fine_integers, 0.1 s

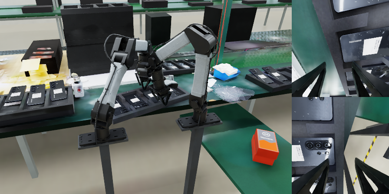R 179 -100 46, 1 -19 -98, -96 -29 4, 63. L 370 -43 49, 0 5 -100, -99 -10 0, 63. Camera -754 239 646, 83 -22 -50, -26 -97 0
17866,-10000,4624,24062,-17783,1860,6276,37021,-4341,4945,-23024,20813,587,6273

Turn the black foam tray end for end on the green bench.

18160,-9287,3728,24213,-18066,1834,6162,37165,-4579,3613,-23268,20612,560,6173
